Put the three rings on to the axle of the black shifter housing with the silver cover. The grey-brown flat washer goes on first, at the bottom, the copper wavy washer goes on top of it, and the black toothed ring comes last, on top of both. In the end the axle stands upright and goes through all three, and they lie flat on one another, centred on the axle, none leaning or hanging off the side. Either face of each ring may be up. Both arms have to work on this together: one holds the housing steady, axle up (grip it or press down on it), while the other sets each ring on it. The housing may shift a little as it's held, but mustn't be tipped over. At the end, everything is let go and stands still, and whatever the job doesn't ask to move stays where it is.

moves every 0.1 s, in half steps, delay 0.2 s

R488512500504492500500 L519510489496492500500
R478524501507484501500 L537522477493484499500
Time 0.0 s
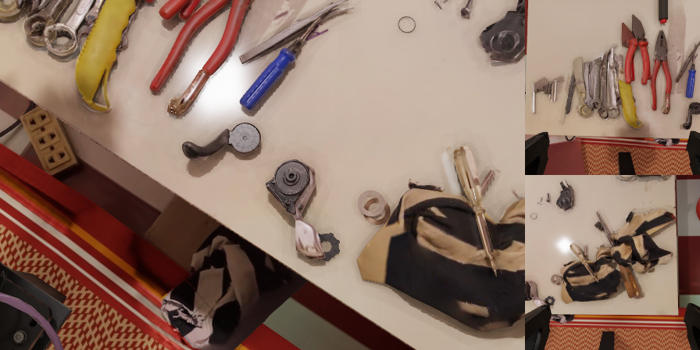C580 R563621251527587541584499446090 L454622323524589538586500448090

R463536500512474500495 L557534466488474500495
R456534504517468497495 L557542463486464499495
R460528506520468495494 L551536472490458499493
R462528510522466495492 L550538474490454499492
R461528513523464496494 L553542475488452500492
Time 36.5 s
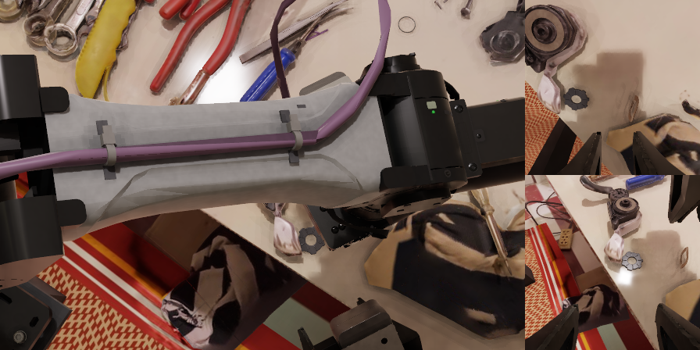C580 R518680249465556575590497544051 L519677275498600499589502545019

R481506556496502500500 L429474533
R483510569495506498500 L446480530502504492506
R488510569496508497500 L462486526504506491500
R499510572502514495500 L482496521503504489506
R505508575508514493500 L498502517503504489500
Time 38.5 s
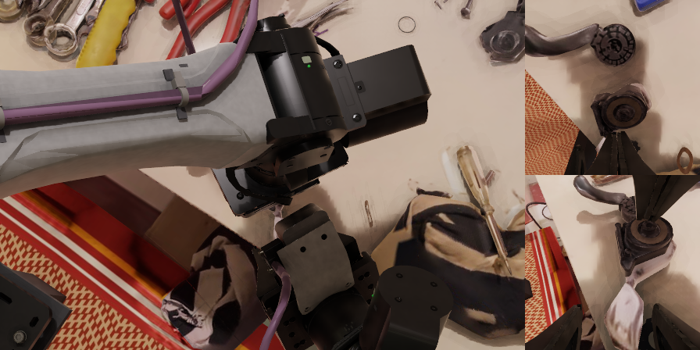C580 R508692268458557571586501550046 L502681281497600498590504544000

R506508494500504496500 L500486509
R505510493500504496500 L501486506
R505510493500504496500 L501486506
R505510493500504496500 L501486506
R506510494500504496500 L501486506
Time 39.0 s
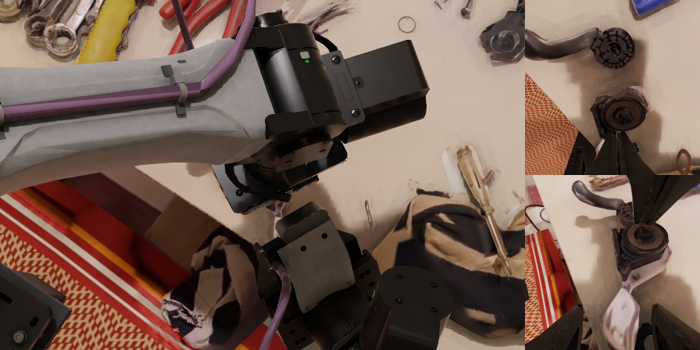C580 R508692269458555572586500550046 L502681282497600498590504544000

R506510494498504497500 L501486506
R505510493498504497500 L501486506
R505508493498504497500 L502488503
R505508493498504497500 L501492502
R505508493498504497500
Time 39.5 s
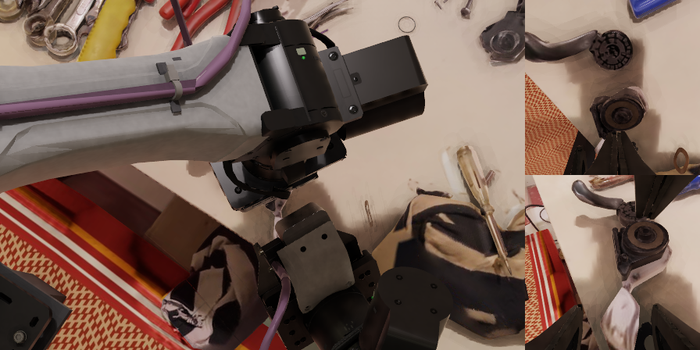C580 R508692269458555572586499550046 L502680282498600498590502544000

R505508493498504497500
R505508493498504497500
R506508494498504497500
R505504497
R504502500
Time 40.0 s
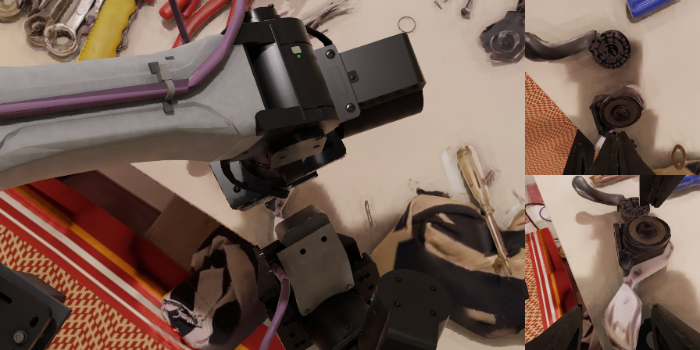C580 R508693268459556572587500550046 L502679282499600499590502544000

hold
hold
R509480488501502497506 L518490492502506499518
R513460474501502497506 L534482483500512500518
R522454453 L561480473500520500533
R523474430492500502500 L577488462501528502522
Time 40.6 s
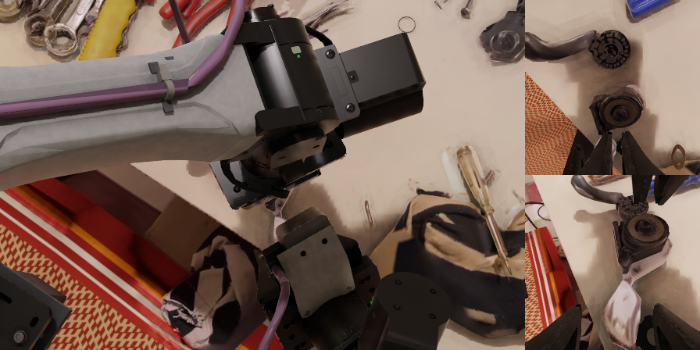C580 R509690268461555573587498549049 L502679282499600499590501544011

R514504414481498506500 L571506456500530509512
R506508405478494510500 L561524457498530513514
R498504407481492511500 L553528464500528512514
R491500427484488513500 L536526475499520510507
R480492444491484512500 L519536480500514509500
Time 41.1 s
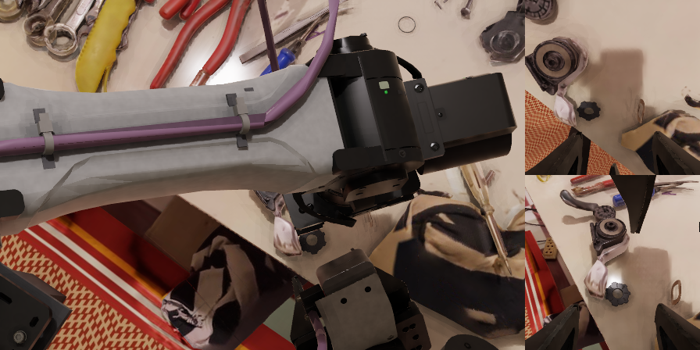C580 R518682258470554579591491541051 L518675277503600500596497529048

R477492455493484513500 L505544488500508509500
R481488470496488509500 L502542492500506509500
R480486484499488507500 L502548492499504507500
R481486495501490506500 L500552491499504507500
R487484498503492505500 L500550491499504507500
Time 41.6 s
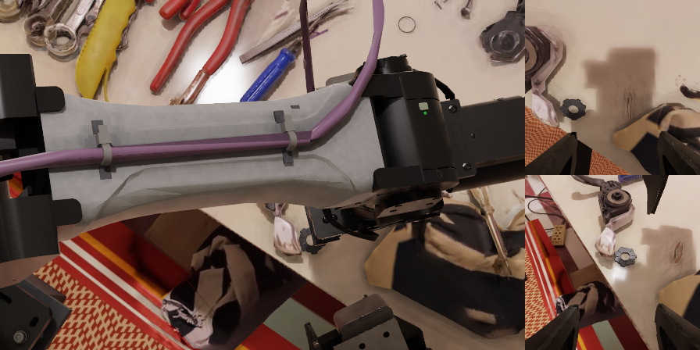C580 R520682250468558575591496542051 L521679275502600499597498523052

R491484500505494504500 L501548493499504507500
R492484502505494504500 L502544492501504506500
R490484503505494504500 L500544491501504506500
R492484502504496507500 L500544491501502506500
R493484504504496507500 L500546491499502507500
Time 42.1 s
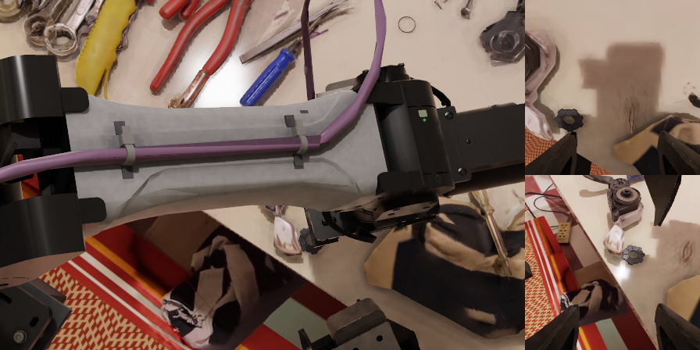C580 R519682249466558574590496544051 L521683275501600499597499522052

R493484504504496507500 L501542493499502507500
R493484504503496505500 L499536494499502507500
R493482504505496504500 L498530492501502506500
R495482503505496504500 L496528493501502506500
R495482503505498504500 L496526493499502507500
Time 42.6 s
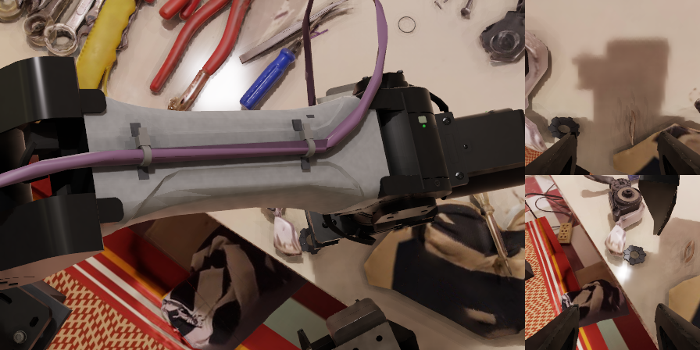C580 R518683249466558574589497544051 L522686275502600499598499522052

R495484503505496504500 L496524493499502507500
R493484504505496504500 L498524492499502507500
R493484504503496505500 L496524493501502506500
R493484504503496505500 L498524492501502506500
R495484503503498505500 L496524493499502507500
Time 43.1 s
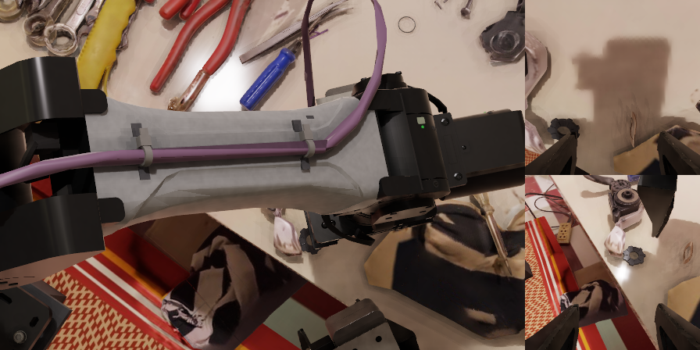C580 R518682249466558574589495545051 L522686275502600499598499522052

R495484503503498505500 L496522493499502507500
R495484503503498505500 L496522493499502507500
R495484503503498505500 L496522493499502507500
R495486503503498505500 L496522493499502507500
R495486503503498505500 L498520492501502506500
R495486503503498505500 L499514494
R495486503503498505500 L501504497
R495486503503498505500
R495486503503498505500
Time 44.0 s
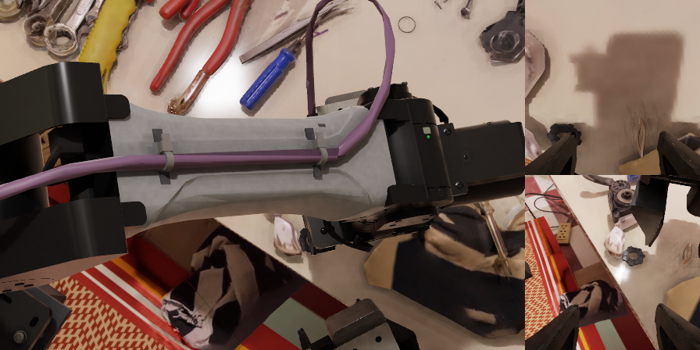C580 R518682249466558574589495545051 L521689273499600499598502521052

R497488502
R497492502
R497496499
hold
hold
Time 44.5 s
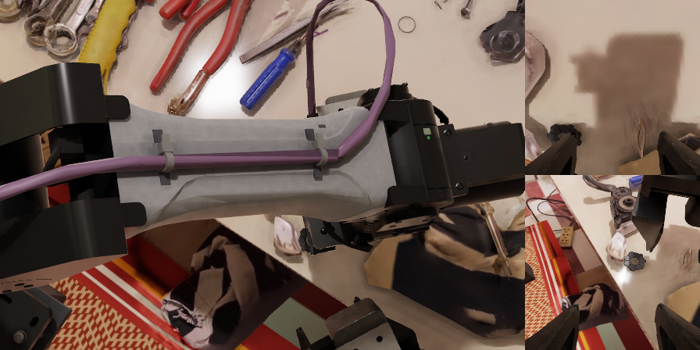C580 R518681249464556575589496545051 L521689274498600499598502521052

hold
hold
L502500499500500500495
L502500499500500500495
L502500499500500500492
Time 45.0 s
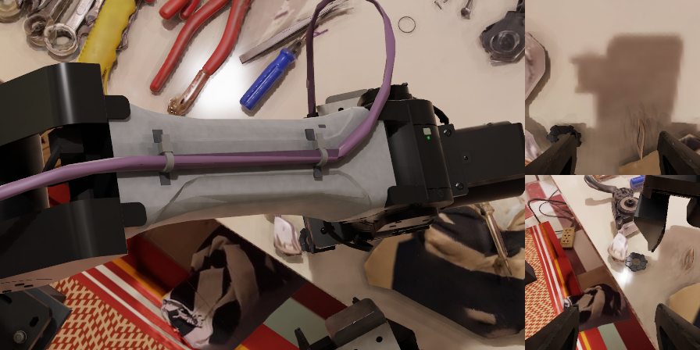C580 R518681249464556574589497546051 L521689274498600500598502521051

L502500499500500500492
L502500499500500500495
hold
hold
hold
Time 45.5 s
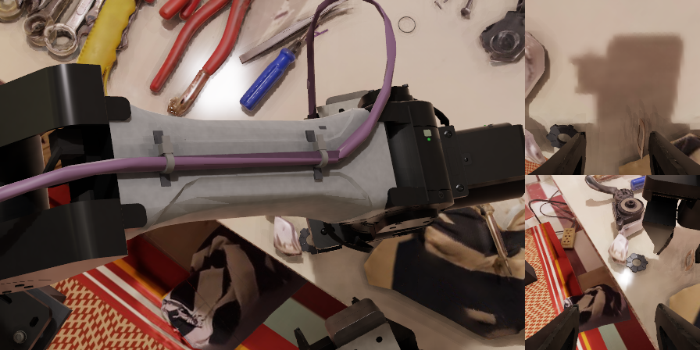C580 R517680249464556574589497546051 L521689273498600500598502521040

hold
L501498502499500498495
L501498502499500498495
L501498502499500498494
hold
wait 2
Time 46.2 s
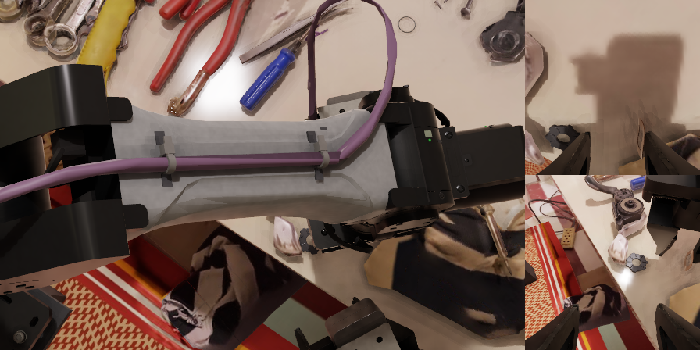C580 R518680249464556574589497546051 L521689273498600500598502521033

hold
hold
L499498498498500501495
L499498498498500501495
hold
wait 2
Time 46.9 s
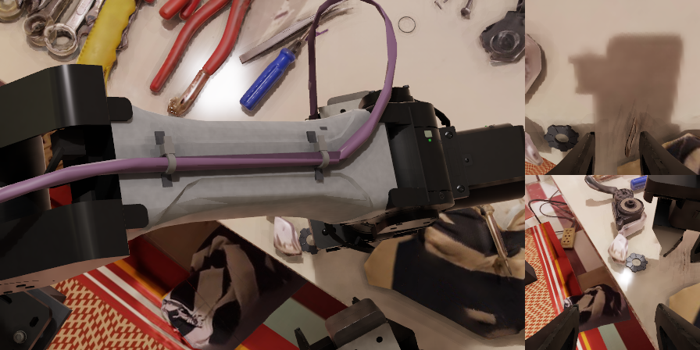C580 R518680249464556574589497546051 L521689273499600500598501521028

hold
L499498498500500500495
L499500498500500500495
L497500499501500502495
hold
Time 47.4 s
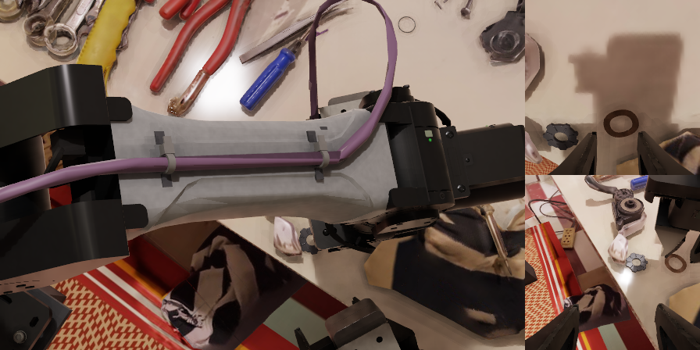C580 R518680249464556574589497546051 L522689273499600499598501521025

hold
hold
hold
hold
hold
hold
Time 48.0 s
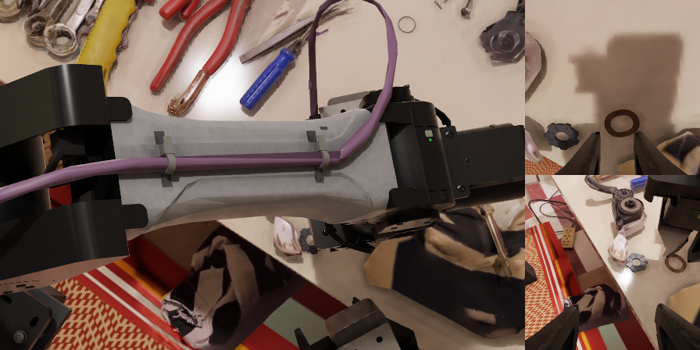C580 R518680249464556574589497546051 L521689273499600499598501521021

L499500503500500500518
L499500503500500500518
L501500502500500500510
hold
hold
